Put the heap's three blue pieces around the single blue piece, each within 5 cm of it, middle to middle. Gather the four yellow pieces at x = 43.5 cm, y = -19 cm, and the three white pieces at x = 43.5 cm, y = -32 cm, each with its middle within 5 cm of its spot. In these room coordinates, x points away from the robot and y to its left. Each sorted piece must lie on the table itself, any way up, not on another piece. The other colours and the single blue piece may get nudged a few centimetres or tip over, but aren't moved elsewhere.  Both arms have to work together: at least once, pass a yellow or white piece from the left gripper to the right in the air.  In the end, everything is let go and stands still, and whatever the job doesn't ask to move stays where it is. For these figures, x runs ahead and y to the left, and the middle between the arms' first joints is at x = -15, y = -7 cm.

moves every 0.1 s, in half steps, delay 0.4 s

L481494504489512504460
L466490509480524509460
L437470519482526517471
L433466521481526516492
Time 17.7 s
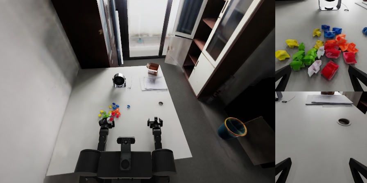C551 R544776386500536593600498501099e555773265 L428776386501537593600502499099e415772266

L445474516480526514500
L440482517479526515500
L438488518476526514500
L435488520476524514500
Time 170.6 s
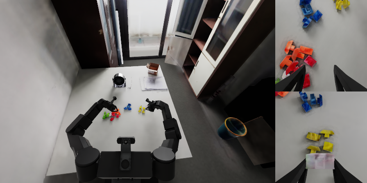C551 R527770414441576527543502590041e582737332 L447761402554584504564462434049e377717335

R577528520490506483500 L445492497517516518500
R570526521491508484500 L447494496516514516500e473464486
R552542518491508484500 L441502495517516518500e471466482
R535562512492506486500 L430508495521520525500
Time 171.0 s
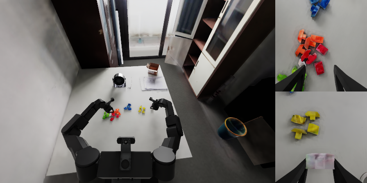C551 R541773418451584525546501589041e584730336 L437762400545589507560476424049e372713332

R516548504491504493500 L456504496513510513500
R496534500494502497500 L481524499504504507500
R490526506 L501548506505506504500
R491516505 L501544502
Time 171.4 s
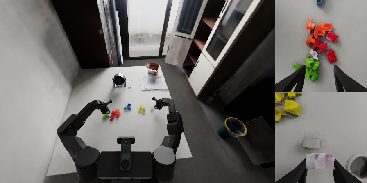C551 R553780422462590523550498587041e584723340 L427764400535593513551493415049e368708330

R498506501 L502528496
R498498504 L499508498
R498498504
R498496504
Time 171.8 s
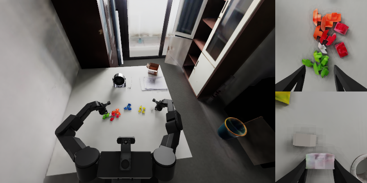C551 R554787422464591521551500586041e581722343 L423768400530594518548501412049e367707329

R498496504500500500514
R498496504501498502514
R497500502500498500510
hold
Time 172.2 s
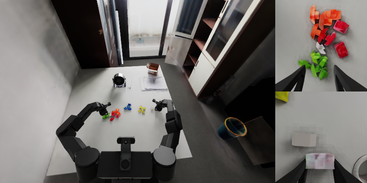C551 R554788422465591521551500586041e581721343 L423770400530594517548500412049e368709329

hold
hold
R505486504
R509472507
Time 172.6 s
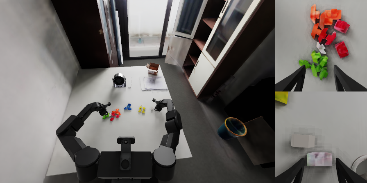C551 R554787423465591521551500586053e580720344 L423770400530594517548500412049e368709329

R511460507
R512458505
R510464501
R517474497
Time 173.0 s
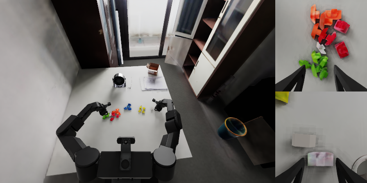C551 R554787423465592519550500587053e580720344 L423770400530594517548500412049e368709329

R518480494
R512488493
R511494491
R512496488
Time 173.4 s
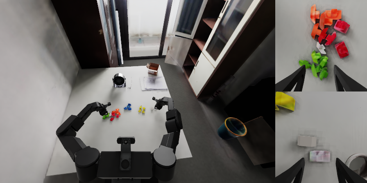C551 R554780424465592519549501587053e581720344 L423770400530594517548500412049e368709329

R513496487
R513498490
R511504491
R509508492
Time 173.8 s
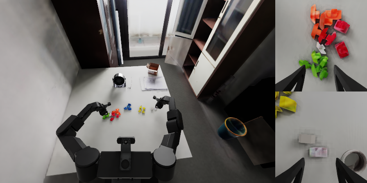C551 R555776424465591520549500587053e583719343 L423770400530594517548500412049e368709329

R507508491
R507508491
R506508494
R505504497
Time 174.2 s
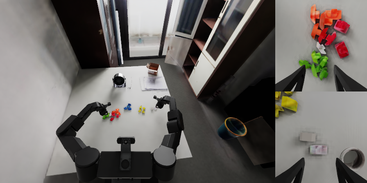C551 R556774423465591520549500587053e584720342 L423770400530594517548500412049e368709329

hold
hold
hold
hold
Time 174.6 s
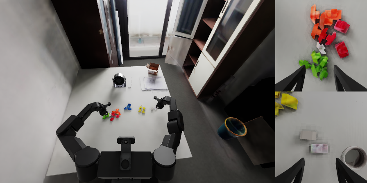C551 R556775422465591520550500587053e584721341 L423770400530594517548500412049e368709329

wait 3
L509520504500502500486
L518542508500504500486
L523552503498502501492
L517550497
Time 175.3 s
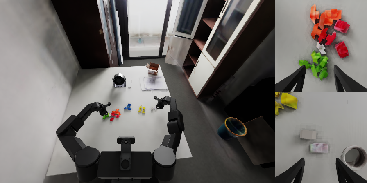C551 R557776422465591520550500587053e584721341 L423770400530594517548500412049e368709329

L505528497
L501520502
L504522502
L504520500
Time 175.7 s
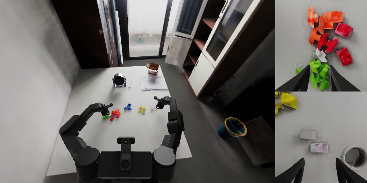C551 R557776422465591520550500587053e584721341 L426777401530594517545502411034e371712331

L505522497
L501518502
L501518502
L502518499
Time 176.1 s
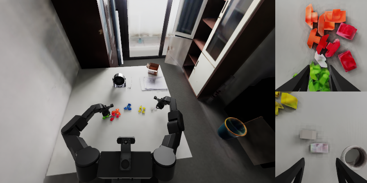C551 R557776422465591520550500587053e584721341 L427781402530594517546502411034e373714332

L502516496
L500512496
L499512494
L505510497
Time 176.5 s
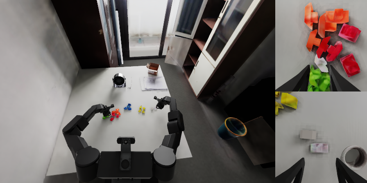C551 R557776422465591520550500587053e584721341 L428783403530594517546502411034e374715333

L509510499
L511510498
L508510498
L500510496
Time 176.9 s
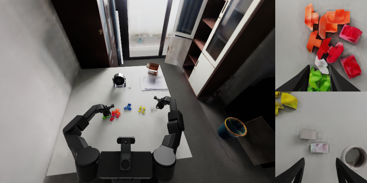C551 R557776422465591520550500587053e584721341 L428784403530594518546502411034e375715334

L494508494
L494508494
L494508494
L494508494
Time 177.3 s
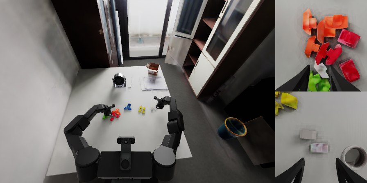C551 R557776422465591520550500587053e584721341 L431784404531593517546501411034e376715335

L495508496
L495506496
L495506496
L495506496
L498506497
L498506497
L497506495
L498506497
L498506497
L498506497
L498506497
L498506497
L498506497
L498506497
L499502498
L500500500
L494500497
L488500495
L493500495
L489500493
L483500491
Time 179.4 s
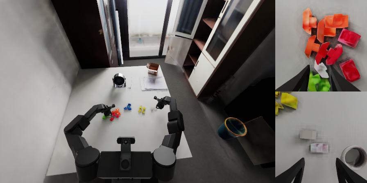C551 R557776422465591520550500587053e584721341 L430784404531594517546501411034e376715335

L483500491
L487502494
L494500494
L498492501
L498478513
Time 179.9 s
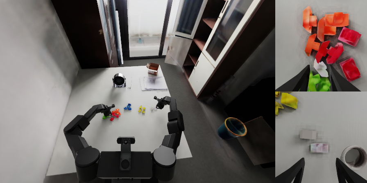C551 R557776422465591520550500587053e584721341 L429784404530594517546502411034e375715334

L497474515504498495500
L500478512
L504480514
L504484511
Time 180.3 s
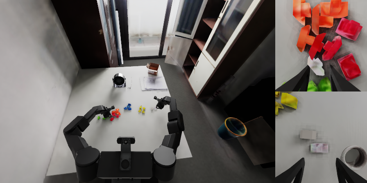C551 R557776422465591520550500587053e584721341 L428788401529595515546500411034e375716333

L503490505
L503496501
hold
hold
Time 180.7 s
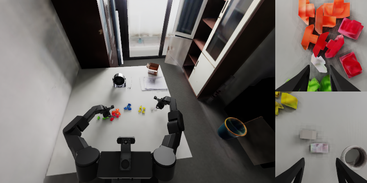C551 R557776422465591520550500587053e584721341 L427786402529594516546500411034e374716333

L504502502
L509506504
L515510505
L513514506
L515512503
L514512501
L512514500
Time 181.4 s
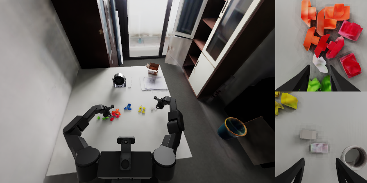C551 R557776422465591520550500587053e584721341 L428785402530594516547500412034e374715333

L511514498
L511512498
L510510497
L510510497
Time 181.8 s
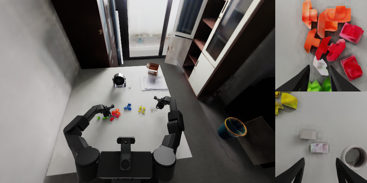C551 R557776422465591520550500587053e584721341 L428786403531594516547500412034e375716334

L510512497
L508510498
L503506498
L498506497
L498504497
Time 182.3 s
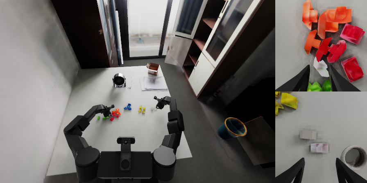C551 R557776422465591520550500587053e584721341 L429786403531594517547500412034e375716334

L498504497
hold
L499504498
L499504498
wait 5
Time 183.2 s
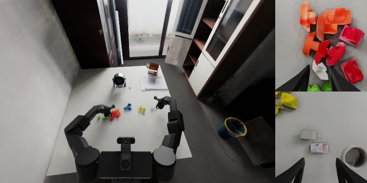C551 R557776422465591520550500587053e584721341 L430787403530594516546500411034e376716335

L500500500500500500479
L500500500500500500479
L500500500500500500489
L500500500500500500491
L500500500500500500491
L500500500500500500491
L499484505
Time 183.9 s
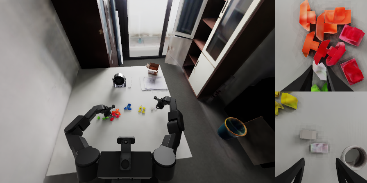C551 R557776422465591520550500587053e584721341 L430787403530594516546500411023e376716335

L500468512
L491432508
L484398505
L486414508508502498490
L488448512508500498490
L500480504
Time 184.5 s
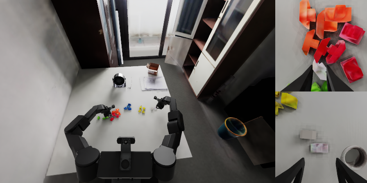C551 R557776422465591520550500587053e584721341 L429786403529595514547499412023e376716334

L505484501
L505486501
L505484501
L504488502
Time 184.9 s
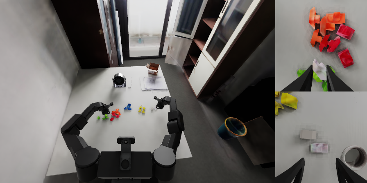C551 R557776422465591520550500587053e584721341 L427776403529595515546500411023e373711333

L499490503
L498494504
L498494504
L497496502
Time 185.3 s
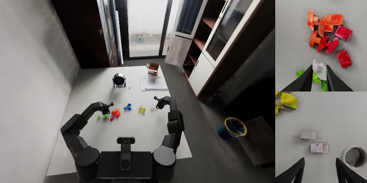C551 R557776422465591520550500587053e584721341 L428775403530594515546500411023e372711333

L497496502
L498496501
L501496502
hold
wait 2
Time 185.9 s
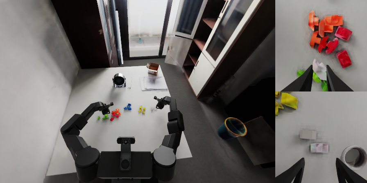C551 R557776422465591520550500587053e584721341 L427775403530594516546500411023e372711333

hold
R472494488499502514517 L522492499489494490506
R446486476498504529517 L546484499481488479500
R434490467500502535510 L552484506481486479500
R429490465500500535500 L560488507478486478500
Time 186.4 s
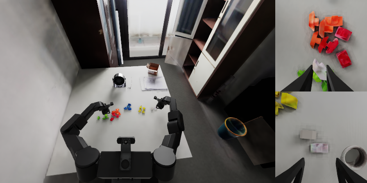C551 R557776422465591520550500587053e584722341 L428774403530594516546500411023e372711333

R448490479501500522500 L544494504485492486500
R447486478503500524500 L538496506485490486500
R435480473500502532500 L546492503479486480500
R446492476500500523500 L540498505485490486500
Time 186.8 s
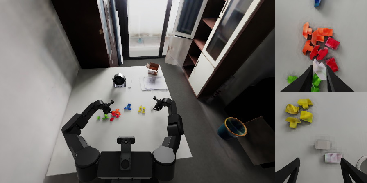C551 R548773417448583520551512585070e585729336 L435770402542590507552482416023e374712335

R438494474499498526500 L546502499484492484500
R429480474499500533500 L550498498479488480500
R442490476500498523500e492526482 L539506500483492487500
R437492472501498525500e488528479 L545512494482492485500
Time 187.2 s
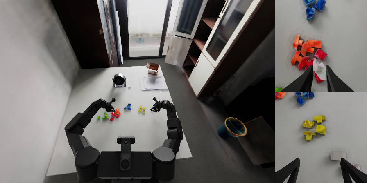C551 R539770412434572521550521584070e585736330 L443767402553585500555466423023e377714337

R432484471499500531500 L550508494476486479500e523514512
R446494471498500524500 L540512493482490485500e519508512
R437492472497498527500 L541518495482494490500
R434478474500502535500 L552508497476490484500
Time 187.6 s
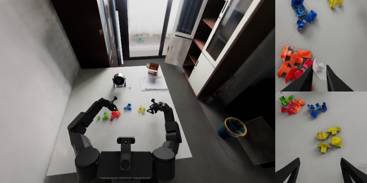C551 R529768408422558522546531583070e582743325 L451763403563578495554452431023e381715339

R443484478501500525500 L547510498483492487500
R439492471499498526500 L548508495484492484500
R435480476499502533500 L549512492476488479500
R442486476497500527500 L544516493482492485500
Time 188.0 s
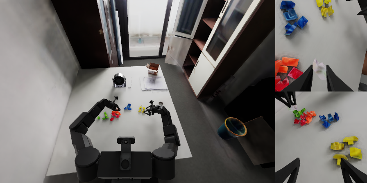C551 R519765403412543522540540582070e580748321 L458762402573568491552437443023e383717340

R439494480498500524500 L544516493483492487500
R447488492499502526500 L540512497482490485500
R446490490499500526500 L539514496482492485500
R455498491497500518500 L535518493485494490500
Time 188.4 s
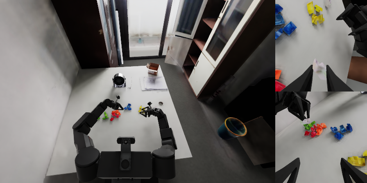C551 R508763399406526523533548582070e574755316 L467760402581558489547425454023e387720342

R470504501497500511500 L529518494488494491500
R475504505499500505500 L525514495488494491500
R475504508 L525516495489496493500
R474498506500500504500 L525516495491498493500
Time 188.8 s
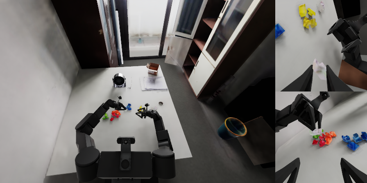C551 R499761396403511523525552582070e567759314 L473759402587548488542416465023e391724342

R476498507 L523516496491496493500
R477498509498500504500 L520516495490496494500
R477494509 L519518493490496494500
R480494509 L520516495491496496500e518530492
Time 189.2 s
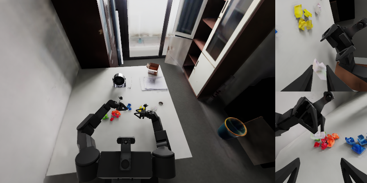C551 R495762396403507523524553581070e564761314 L477759402590543488538412470023e392726342

R483492507 L515516494494498497500e517528493
R489492509 L514516492
R491490508 L509516492
R491490508 L509516495
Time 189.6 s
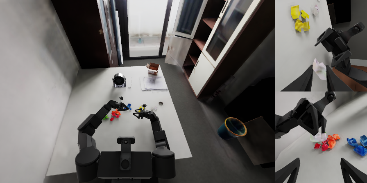C551 R492762396403506524523554581070e562761315 L479758403591539489535410475023e394727342

R491490508 L509516495
R491490508 L507514496
R492490507 L502510496
R498496504 L497506499
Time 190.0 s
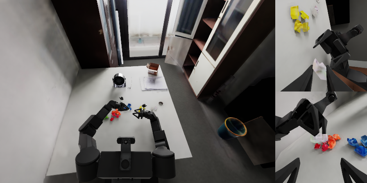C551 R492763396403506524523555581070e561761315 L480759403592538490535409476023e395729341

L498504501
hold
hold
hold
